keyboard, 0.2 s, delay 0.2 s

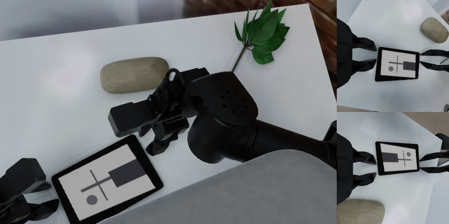R -51 829 182, -34 93 -15, -42 0 91, 31. L -256 829 63, 32 93 21, 54 0 -84, 30. Camera 841, 0 96 29, 100 0 0

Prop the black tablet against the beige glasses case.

R> x1 L> d1 r3 w3
